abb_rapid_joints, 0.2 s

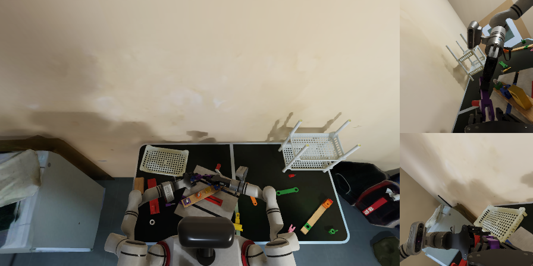R joints 14 113 -91 -70 -77 -64 131, 379 -11 183, 35 91 -21, 62 -40 -67, 14. L joints -11 -109 97 65 67 60 -41, 382 41 157, 42 -88 -22, -78 -22 -59, 32. Camera -12 21 1329, 50 0 -87, 0 -100 0
T_ROB_R: MoveAbsJ [14.4,113.4,-91.1,-70.4,-77.5,-64.1,130.6], vmax, fine, tool0;
T_ROB_R: g_MoveTo 13.7;
T_ROB_L: MoveAbsJ [-11.2,-109.2,97.2,65.5,66.6,59.5,-40.5], vmax, fine, tool0;
T_ROB_L: g_MoveTo 32.1;

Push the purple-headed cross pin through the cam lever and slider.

T_ROB_R: g_MoveTo 0.0;
T_ROB_L: MoveAbsJ [-9.3,-107.3,96.5,66.9,65.7,61.4,-40.8], vmax, fine, tool0;
T_ROB_L: g_MoveTo 32.7;
